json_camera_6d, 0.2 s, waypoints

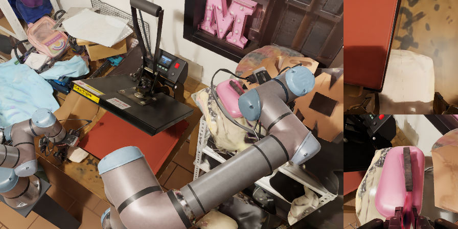R 271 -29 1076, -19 19 96, 88 -39 25, 18. L -458 179 1420, 11 55 83, -37 79 -48, 87. Camera 1318, 0 -52 -85
{"right": {"position": [0.271, -0.029, 1.076], "rotation": [-0.427, -0.899, 0.096, 0.885, -0.394, 0.249], "gripper": 0.018}, "left": {"position": [-0.458, 0.179, 1.420], "rotation": [0.922, 0.251, -0.293, -0.370, 0.795, -0.481], "gripper": 0.087}}

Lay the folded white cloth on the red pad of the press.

{"right": {"position": [0.272, -0.029, 1.076], "rotation": [-0.428, -0.899, 0.095, 0.885, -0.395, 0.247], "gripper": 0.000}, "left": {"position": [-0.458, 0.180, 1.420], "rotation": [0.922, 0.249, -0.297, -0.369, 0.795, -0.480], "gripper": 0.046}}
